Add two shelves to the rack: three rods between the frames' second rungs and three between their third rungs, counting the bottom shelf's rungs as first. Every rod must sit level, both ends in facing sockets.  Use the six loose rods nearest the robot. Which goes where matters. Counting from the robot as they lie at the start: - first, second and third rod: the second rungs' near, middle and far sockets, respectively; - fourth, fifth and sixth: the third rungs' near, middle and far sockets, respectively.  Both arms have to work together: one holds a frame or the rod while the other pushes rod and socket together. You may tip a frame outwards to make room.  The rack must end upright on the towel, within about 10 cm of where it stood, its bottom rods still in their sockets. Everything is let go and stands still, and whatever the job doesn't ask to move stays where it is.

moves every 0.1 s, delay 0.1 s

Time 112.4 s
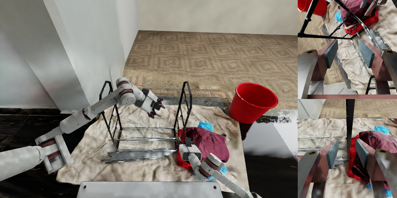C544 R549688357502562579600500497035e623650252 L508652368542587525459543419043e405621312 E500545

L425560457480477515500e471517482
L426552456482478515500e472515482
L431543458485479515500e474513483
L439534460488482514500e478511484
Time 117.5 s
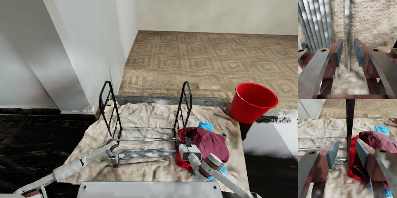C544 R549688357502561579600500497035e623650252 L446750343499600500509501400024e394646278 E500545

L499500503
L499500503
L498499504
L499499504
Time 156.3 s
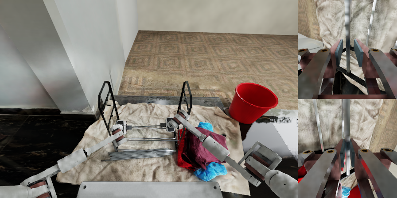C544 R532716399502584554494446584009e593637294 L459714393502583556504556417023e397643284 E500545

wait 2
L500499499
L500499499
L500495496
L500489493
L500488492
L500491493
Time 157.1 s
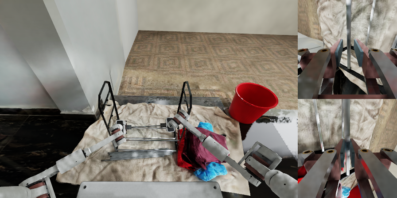C544 R532716399502584554494446584009e593637294 L459711392502583556504556417023e397644283 E500545

L500491493500500500477e501504492
L500489492500500500477e502505491
L500488492500500500488
L500488492
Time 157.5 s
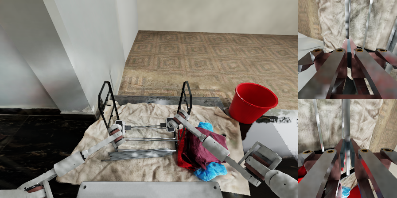C544 R532716399502584554494446584009e593637294 L459707388502583556504556417000e396645281 E500545

L500490493
L500495497
hold
hold
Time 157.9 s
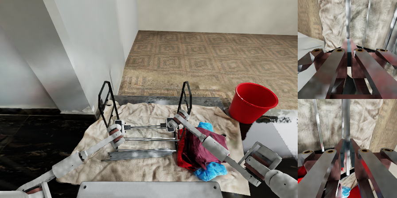C544 R532716399502584554494446584009e593637294 L459704387502583556504556417000e396645280 E500545

hold
L508494503500502499500e501498503
L530477512501508497500e506493515
L558452523504516494500e512485531
L583427528506523492500e517476543
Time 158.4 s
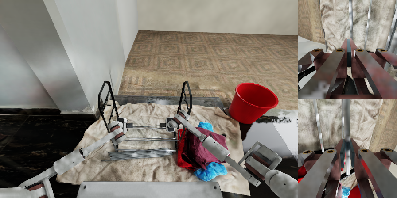C544 R532716399502584554494446584009e593637294 L471695391512582556496557418000e399640287 E500545

L598407524508529492500e522466552
L606391515511533493500e524458555
L606382501514534493500e525452553
L600382485515534494500e525449548
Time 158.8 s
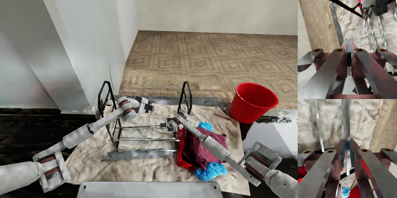C544 R532716399502584554494446584009e593637294 L515652396547570553467570437000e408625307 E500545

L587392473515532496500e524449541
L570409468514528497500e520453533
L550433470511521499500e515462523
L528460480507512500500e510477513
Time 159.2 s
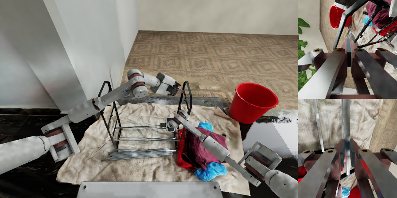C544 R532716399502584554494446584009e593637294 L546614384570559540450581469000e415608321 E500545

L510484492503504499500e503491505
L502497498
hold
hold
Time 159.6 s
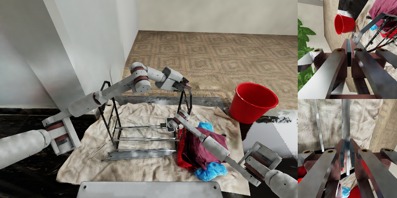C544 R532716399502584554494446584009e593637294 L549610382572557539449582474000e417604323 E500545

hold
L502502505
L504505510
L505507512e514506494
L505506511e516508493
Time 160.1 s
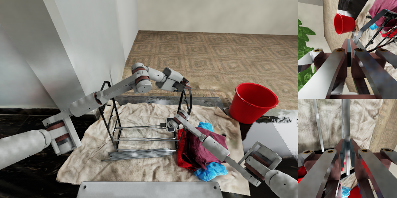C544 R532716399502584554494446584009e593637294 L550612385572557539449582474000e419604323 E500545

L505505509
L504504509
L503505508
L503505507e509502497
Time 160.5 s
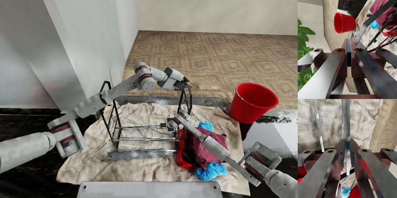C544 R532716399502584554494446584009e593637294 L552615389572557539449582473000e422606322 E500545

L503505507e509503497
L503504506
L502503506
L502502504
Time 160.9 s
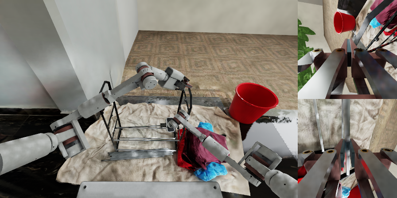C544 R532716399502584554494446584009e593637294 L553616391572558539449582473000e424606321 E500545

L500504502
L499505500
L500505500
L500505500
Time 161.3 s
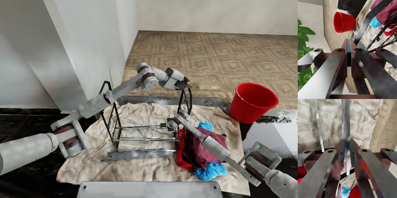C544 R532716399502584554494446584009e593637294 L553617391572557539450582473000e425607321 E500545

L500504500
L499504500
L498504500
L498504499
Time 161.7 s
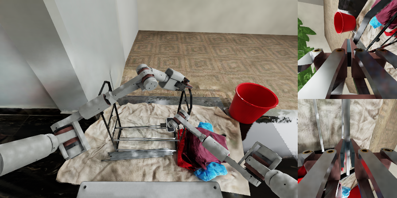C544 R532716399502584554494446584009e593637294 L553618392573556539450583474000e424607320 E500545

L498504499
L498505499
L499504499e503504496
L499505499e504504496
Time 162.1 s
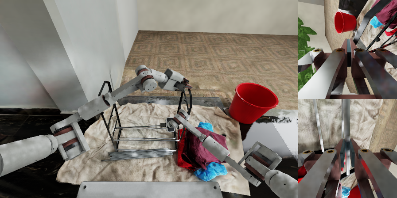C544 R532716399502584554494446584009e593637294 L553618392573556540451583474000e424608320 E500545

L500506499
L500506499
L499507499
L499506499
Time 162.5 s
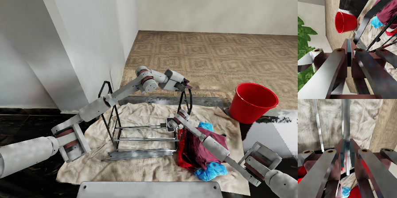C544 R532716399502584554494446584009e593637294 L553618391574555540452584475000e425609319 E500545

L499505499
L499505499
L499505500
L499504500
L499504499
L498505499
L499505499
L499505500
L499505500
L499504500
L498504500
L498505499
R499500500 L499505499
R498499501 L499504500
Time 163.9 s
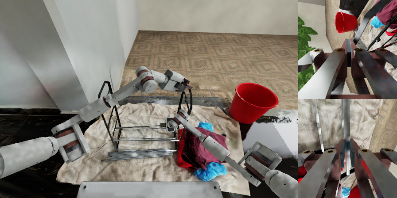C544 R532716399502584554494446584009e593637294 L554618391574555540452584475000e425610319 E500545

R499501498 L499504500
R500503496 L499505499
R501503496500501501500 L499505499
R500503496500502501500 L499504499
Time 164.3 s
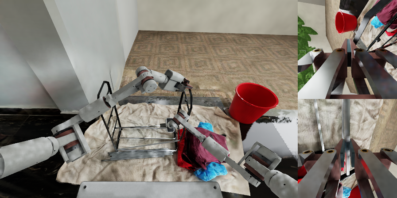C544 R532717398502584554495446584009e593637294 L554618391574555540452584475000e425610319 E500545

R501503496 L498505500
R500503496 L498505500
R500502497 L499504499
R500502497500501501500 L499504499
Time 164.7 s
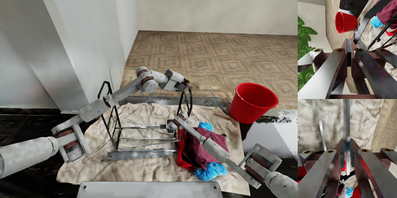C544 R532718397502584555497446584009e593638293 L554618391574555540452584475000e425610319 E500545

R500502497 L499504500
R500503497 L499505500
R500502497500501500500 L498505499
R501502496 L498505499
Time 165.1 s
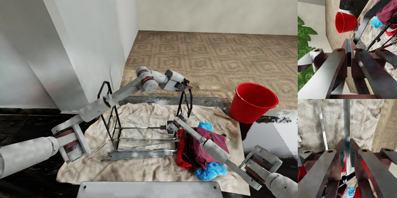C544 R532718396502584555498445584009e593639292 L554618391574555540452584475000e425610319 E500545

R500502496500501501500 L499505500
R500503497 L499505500
R500503498 L499505500
R500501498 L498504500
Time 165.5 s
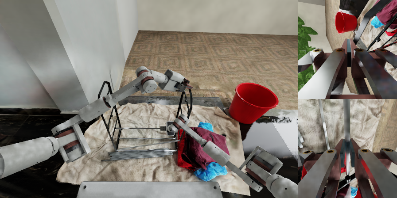C544 R532719395502584555499445584009e594640291 L554618391574555540452584475000e425610319 E500545

L498504499
L499505499
L499505500
L499504500
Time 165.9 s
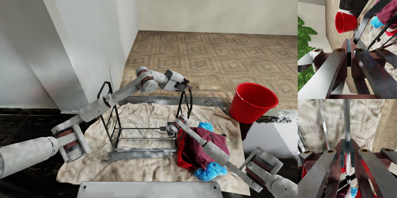C544 R532719395502584555499445584009e594640290 L554618391574555540452584475000e425610319 E500545

L499504499
L499505499
L498505500
L498504500
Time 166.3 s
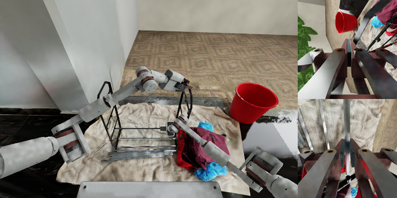C544 R532719395502584555499445584009e594640290 L554618391574555540452584475000e425609319 E500545

L499505499
L499505499
L498505500
L499505499
L501499501
L503494502
L503493502
L502490501
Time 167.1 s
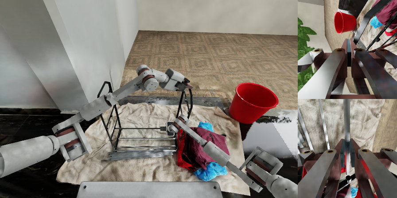C544 R532719395502584555499445584009e594640290 L554618392573557539450582474000e426608320 E500545

L500487501
L500485501
L500487500
L495490499500500500524
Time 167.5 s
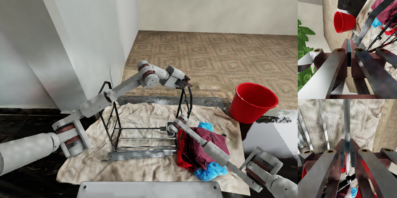C544 R532719395502584555499445584009e594640290 L553614392572558539449582474000e426606321 E500545

L491492497500500500524
L489492497500500500519
L488492497
L489492498
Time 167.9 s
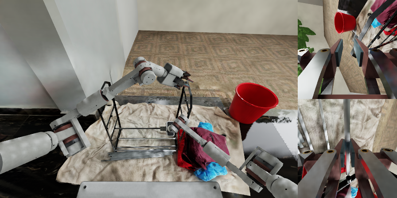C544 R532719395502584555499445584009e594640290 L550610390572558539449582474023e424605322 E500545

L494496499
L498499500
hold
hold
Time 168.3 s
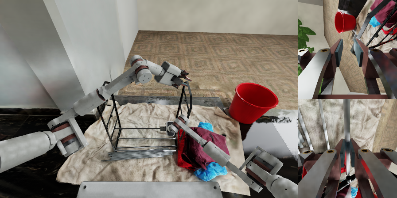C544 R532719395502584555499445584009e594640290 L548609390572557539449582474023e422605322 E500545

hold
L498502499499499501500e499500500
L492510496495498502500e496501500
L483520491491496502500e491505499
L474529486487492503500e486508497
L466537481483490505500e483509497
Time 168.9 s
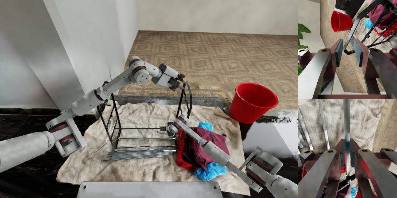C544 R532719395502584555499445584009e594640290 L541617387567565536449576459023e418607322 E500545

L459542476481489507500e481510496
L452545472480486508500e478511495
L447546467480484509500e475512494
L441546464480483511500e474512493
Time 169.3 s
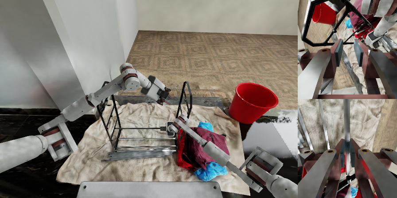C544 R532719395502584555499445584009e594640290 L521635375552581527454553429023e410611319 E500545

L437544461480481512500e474511492
L435540460482481513500e474511491
L434535460484481514500e475510491
L435529460486481514500e476509491
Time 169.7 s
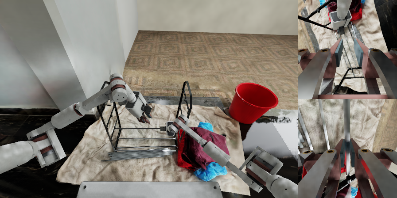C544 R532719395502584555499445584009e594640290 L493653358528595514472522406023e399615316 E500545

L438524463488483514500e477508491
L444518466490484513500e479506491
L451513471493486512500e482505492
L460510477495489510500e485504493
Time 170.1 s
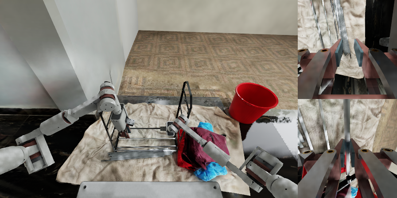C544 R532719395502584555499445584009e594640290 L468661343507600504495504400023e391618313 E500545

L471506482497492507500e488503494
L482503490498496504500e493502497
L493501497e497501499
hold
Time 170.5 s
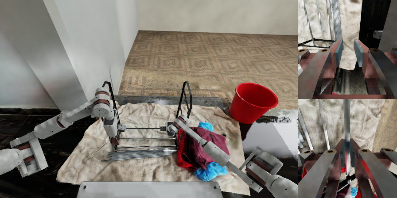C544 R532719395502584555499445584009e594640290 L460662338499600500501500400023e387619311 E500545

hold
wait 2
L502503502e501501499
L508511510500499498500e504504498
L513521520500497497500e507507496
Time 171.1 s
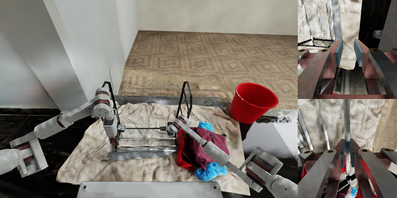C544 R532719395502584555499445584009e594640290 L461664340501600500502500400023e388620310 E500545

L516532529501496497500e511510494
L517542536501496496500e514512492
L515551540501496497500e517514490
L510558542502496498500e519514489
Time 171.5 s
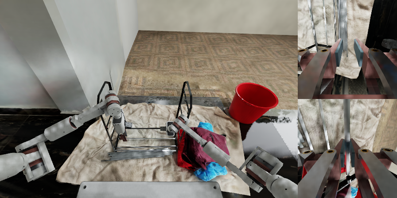C544 R532719395502584555499445584009e594640290 L468681356506600503508502400023e393625307 E500545

L503565539503497499500e519515488
L495570534503498501500e519515487
L490572527503500502500e520514486
L486570518502502503500e519513486
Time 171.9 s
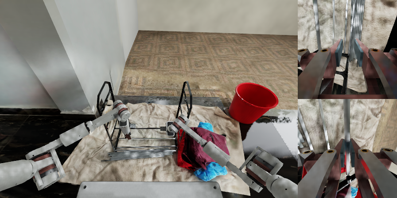C544 R532719395502584555499445584009e594640290 L467710372506599509510508401023e401630303 E500545

L482567509501503504500e518511487
L483560502501503504500e516510488
L485550497501504504500e513508490
L488536494500504503500e509505493
